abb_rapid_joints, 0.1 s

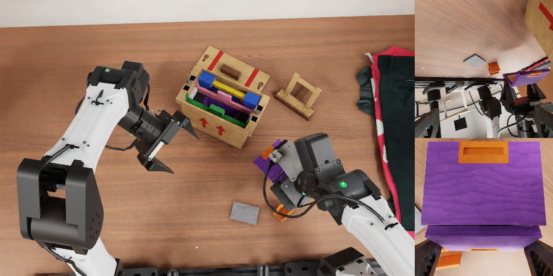R joints 18 62 36 -43 0 -20, 220 -172 100, 35 12 -93, 60 -79 12, 83. L joints -12 107 83 -80 43 -47, 270 77 160, -31 -64 -70, 71 -65 28, 90. Camera 24 31 896, 36 -1 -93, -4 -100 0
T_ROB_R: MoveAbsJ [18.2,62.1,36.4,-43.4,-0.1,-20.4], vmax, fine, tool0;
T_ROB_R: g_MoveTo 83.2;
T_ROB_L: MoveAbsJ [-11.8,107.1,82.9,-79.8,43.4,-47.4], vmax, fine, tool0;
T_ROB_L: g_MoveTo 90.4;

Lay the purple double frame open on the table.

T_ROB_R: MoveAbsJ [29.9,56.4,33.1,-38.9,4.2,-12.1], vmax, fine, tool0;
T_ROB_R: g_MoveTo 41.8;
T_ROB_L: MoveAbsJ [-13.7,110.2,84.3,-79.2,47.9,-45.5], vmax, fine, tool0;
T_ROB_L: g_MoveTo 91.2;
